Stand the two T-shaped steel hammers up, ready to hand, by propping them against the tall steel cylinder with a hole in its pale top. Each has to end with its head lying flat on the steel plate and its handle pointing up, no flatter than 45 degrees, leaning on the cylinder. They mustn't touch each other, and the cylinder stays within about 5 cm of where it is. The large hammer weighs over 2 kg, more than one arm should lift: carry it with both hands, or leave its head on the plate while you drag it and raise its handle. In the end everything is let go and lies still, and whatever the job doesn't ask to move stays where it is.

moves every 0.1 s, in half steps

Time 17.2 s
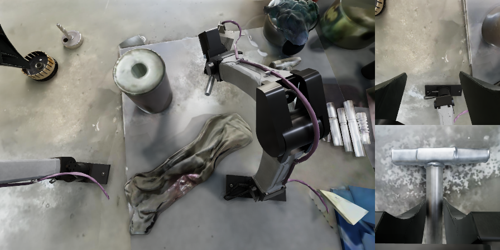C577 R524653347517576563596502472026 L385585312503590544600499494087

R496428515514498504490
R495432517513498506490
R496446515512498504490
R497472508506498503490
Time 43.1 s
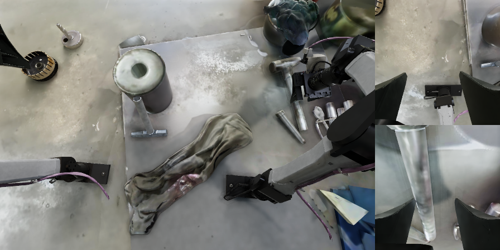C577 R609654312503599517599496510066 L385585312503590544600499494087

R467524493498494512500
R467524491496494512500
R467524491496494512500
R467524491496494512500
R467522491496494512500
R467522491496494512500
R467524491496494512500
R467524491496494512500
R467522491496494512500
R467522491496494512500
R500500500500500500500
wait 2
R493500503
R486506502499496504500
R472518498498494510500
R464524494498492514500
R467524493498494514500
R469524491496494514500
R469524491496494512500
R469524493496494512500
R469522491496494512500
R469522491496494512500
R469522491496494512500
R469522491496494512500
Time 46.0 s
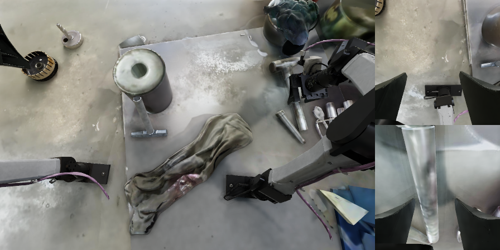C577 R607656312500599516599498510066 L385585312503590544600499494087

R484510497499496508500
R484510497501496508500
R486508498501496506500
R486508498499498506500
R486508498499498506500
R486506498501498506500
R486506498501498506500
R486506498499498506500
R488506500501498506500
R488506500501498506500
R488506500501498506500
R488506500501498506500
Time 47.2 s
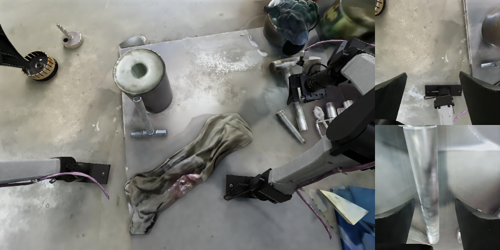C577 R607657312499599516599499511066 L385585312503590544600499494087

R488506500501498506500
R488506498
R492506497
R494504499
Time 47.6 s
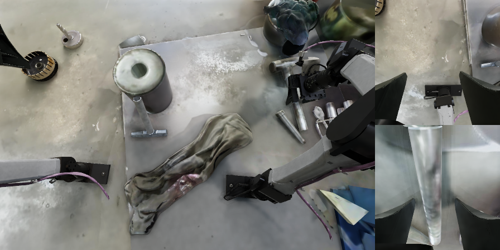C577 R606657312498599516599501511066 L385585312503590544600499494087

R496502499
R496502499
R496502499
R496502499
R496502499
R496502499
R496502499
R496502499
R496502499
R494508499500498502472
R490512498500498502472
R488514496498500502484
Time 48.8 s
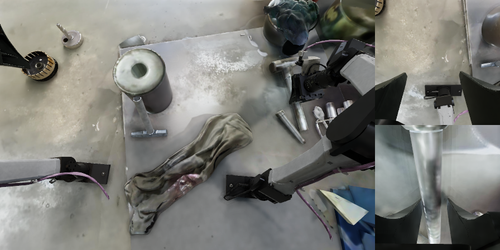C577 R606657312498599517599500513039 L385585312503590544600499494087

R487514492
R489512492497502504461
R489512492495502503462
R491510492495502503470
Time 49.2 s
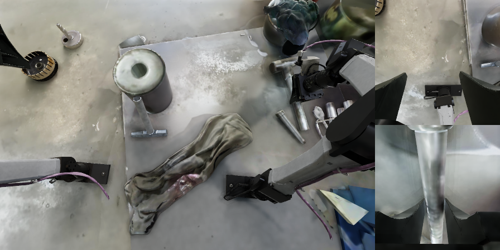C577 R606657312498598517599499513031 L385585312503590544600499494087

R491508492495502503470
R491510492495502503470
R498490502500504500490
R502470511507504497490
R506460515509504495490
R509452520511504494490
R509452520511504494490
R509452520511504494490
R509452520511504494490
R509452520511504494490
R511454522513504494490
R511454522513504494490
R511454522511504494490
R511454522511502494490
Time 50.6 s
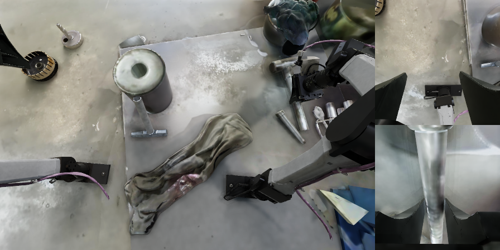C577 R605657312498598517599500513031 L385585312503590544600499494087

R513454522513502494490
R513456522513502494490
R513456520513502494490
R513456522513502494490
R511450522509502493490
R511446522505502493490
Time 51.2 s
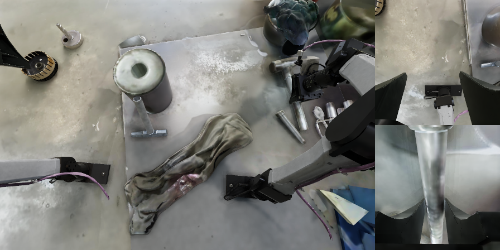C577 R605656312498599516599500512031 L385585312503590544600499494087

R511440522503500492490
R512442526504500490490
R514446529504498490490
R516450529502498490490
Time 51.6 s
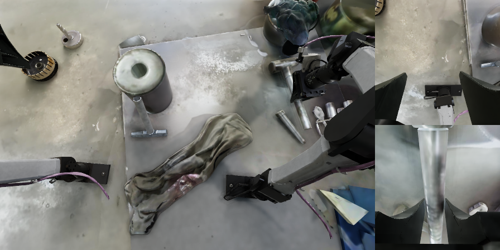C577 R603651312497599511599501511031 L385585312503590544600499494087

R516454527502498490490
R516458527500498490490
R514458525500498490490
R515458523500498490490
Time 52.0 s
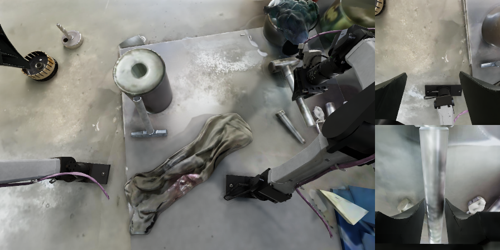C577 R603648312498600507599502511031 L385585312503590544600499494087

R517466523502496490490
R517470521504496490490
R519476521506496491490
R519476521508496491490
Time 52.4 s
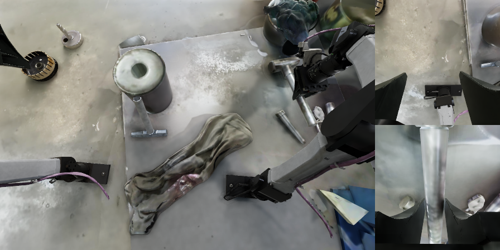C577 R603647312498600505599502511031 L385585312503590544600499494087

R519478519508496491490
R517478519506496491490
R517478519506496491490
R519478519508496491490
R519478519508496491490
R517478519506496491490
R517478519506496491490
R519478519508496491490
R519478519508496491490
R517478519506496491490
R517478519506496491490
R494474513497510491490
R468472507489524492490
R450466510485538494490
R443466517483544495490
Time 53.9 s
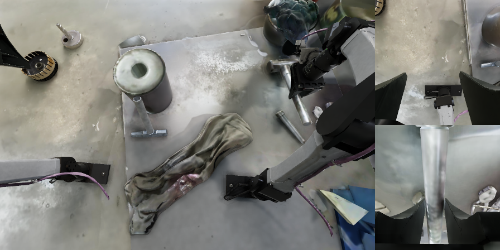C577 R596643312498600497600502500031 L385585312503590544600499494087

R441468525482548497490
R443470527484550497490
R437474528486552502490
R431476525487552506490
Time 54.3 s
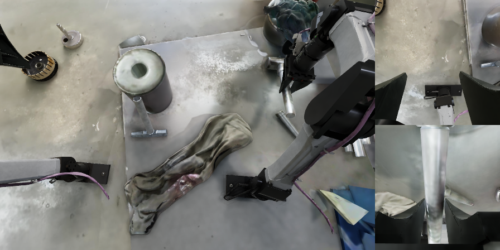C577 R585639315496599487597501476031 L385585312503590544600499494087

R426478519489552508490
R423478512487554508490
R421476510487556508490
R421476512487556508490
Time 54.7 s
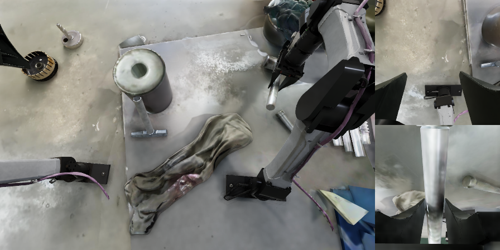C577 R574637318491598482588500453031 L385585312503590544600499494087

R418478517489558508490
R418478521490560511490
R413478523490560511490
R407476524490560513490
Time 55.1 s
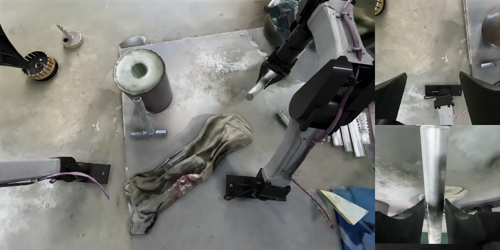C577 R563635321485597482572499431031 L385585312503590544600499494087

R401474523488560514490
R397472524489558518490
R394470519489552520490
R390466517490548523490
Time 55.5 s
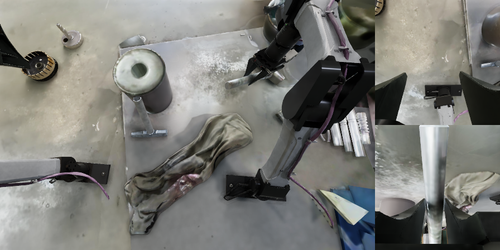C577 R550634324478596482553496415031 L385585312503590544600499494087

R385460510490540527490
R382454501489534529490
R381448495489528533490
R380442489488524537490
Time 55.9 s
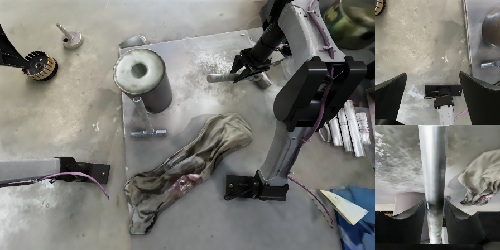C577 R536632325472594481540493409031 L385585312503590544600499494087

R381434487489522541490
R379426487489522545490
R379416487488522549490
R379406487488520553490
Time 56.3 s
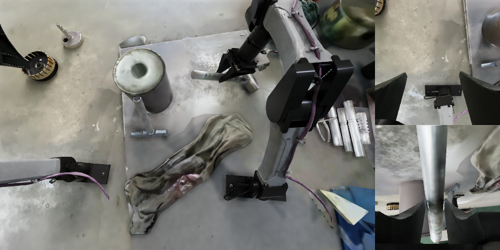C577 R523630324462590478533491406031 L385585312503590544600499494087

R378398489487520557490
R380392491486520561490
R384388494488520561490
R385384496488520563490
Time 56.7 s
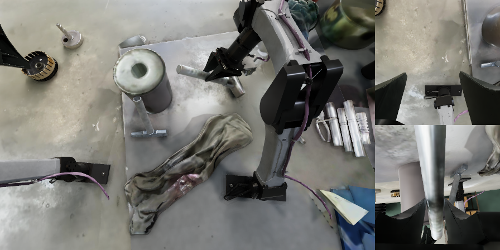C577 R510625323449582474528487405031 L385585312503590544600499494087

R389384496490520563490
R391380499490520563490
R395380495490518565490
R401374488490518565490
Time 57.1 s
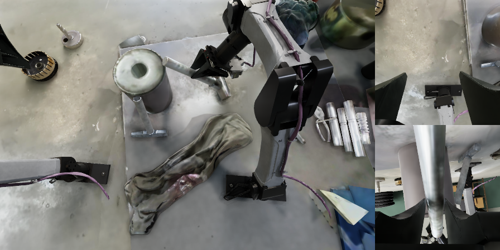C577 R499622324437574475522486403031 L385585312503590544600499494087

R405372485490518565490
R426374482493514558490
R428366478491512559490
R425364476493510560490
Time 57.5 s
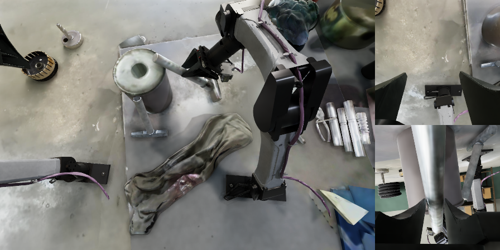C577 R492620325429567479516486402030 L385585312503590544600499494087

R435370475493508556490
R428368468491506555490
R439374466492500551490
R447380465492498547490
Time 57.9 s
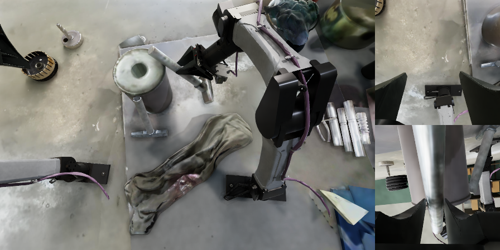C577 R488617325424563483510485402030 L385585312503590544600499494087

R455404466496494536490
R460426469498496524490
R462426470498494524490
R464440470499496516490
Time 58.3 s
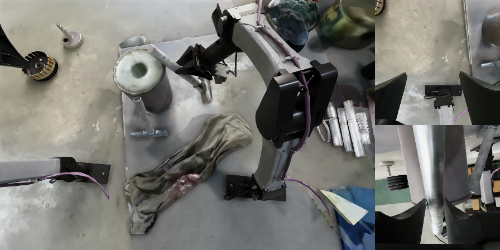C577 R487617325424563484509485402030 L385585312503590544600499494087

R466452472502496512490
R468460473501496508490
R468462473500494510490
R470468475501494508490
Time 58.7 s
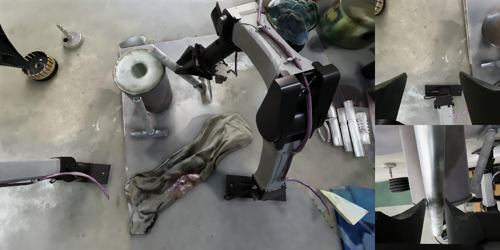C577 R487617325426566485508486401030 L385585312503590544600499494087

R472474475499494506490
R471480477499494504490
R473484479502494500490
R475490480502494498490
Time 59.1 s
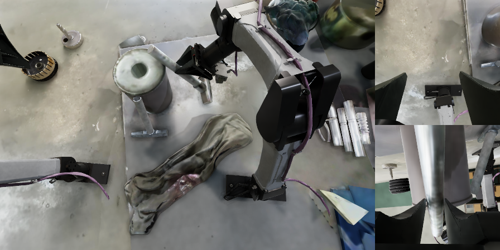C577 R487617325427567486507487401030 L385585312503590544600499494087

R475494482503494496490
R475494482502494498490
R475494482502494500490
R475494480500494502490
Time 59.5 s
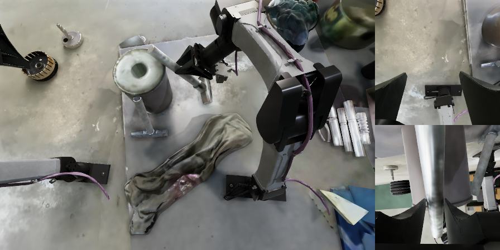C577 R487617325429569487506487401030 L385585312503590544600499494087

R475494480500494502490
R475494480499492504490
R475494478499492504490
R475494480499492504490
R475494480499492504490
R475494480499492504490
R475494482499492504490
R475494482499492504490
R475494482499492504490
R477494482499494504490
R477494478499490504490
R480494474499484504490
R482494471499482504490
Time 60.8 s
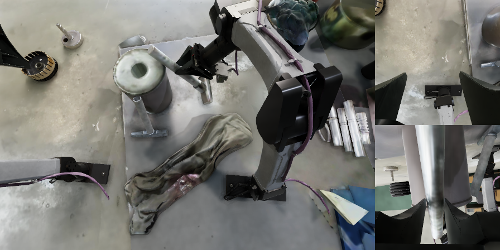C577 R487617325430570487506488401030 L385585312503590544600499494087

R482494471499478506490
R491510478497482504490
R500526488494488501490
R507542493492490497490
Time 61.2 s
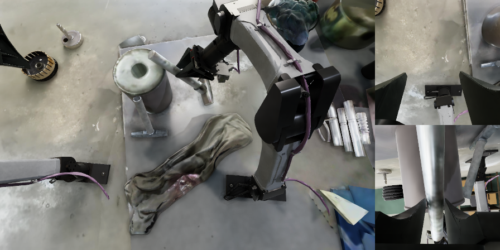C577 R488617322433572483513488402030 L385585312503590544600499494087

R517558497489492490490
R517556497489494490540
R514556498491496491540
R514556500491496491540
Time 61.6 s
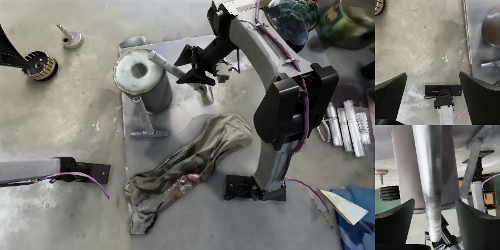C577 R488617321434572481515487402070 L385585312503590544600499494087

R515556504491498491509
R517556507491500491505
R519556507491500491500
R519556507491500491500
R519556507491500491500
R525546508491502492500
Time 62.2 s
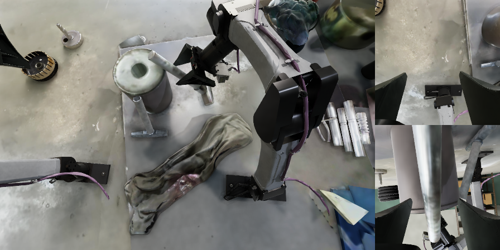C577 R487617320434572480516488402076 L385585312503590544600499494087

R531536509491504494500
R551506510492508499500
R567480513496512501500
R582460517499516506508
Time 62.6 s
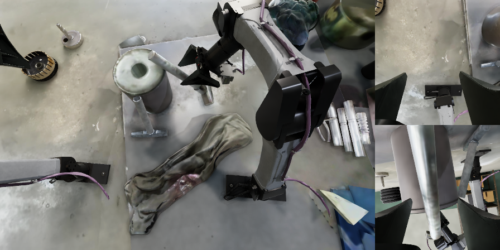C577 R493617321433571479513483402078 L385585312503590544600499494087

R585442516507516509508
R575436510511514510507
R566444506511510510500
R548466504505506507500
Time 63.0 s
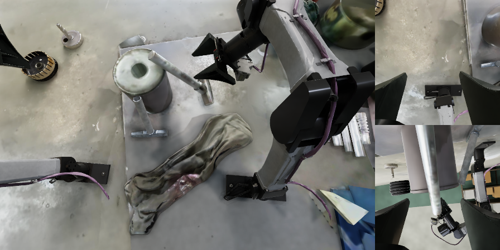C577 R503608322429569485507485401085 L385585312503590544600499494087

R538480504503504505500
R525486506506504503500
R521488507506504503500
R519490507506504501500
